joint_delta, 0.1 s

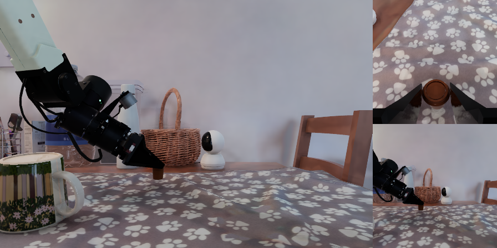R joints -17 123 72 5 43 35, 443 -253 54, 29 -80 -53, -94 -34 1, 30. Camera -51 -313 131, 100 0 0, 0 -100 -1

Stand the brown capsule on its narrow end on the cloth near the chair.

R502518494542510492489
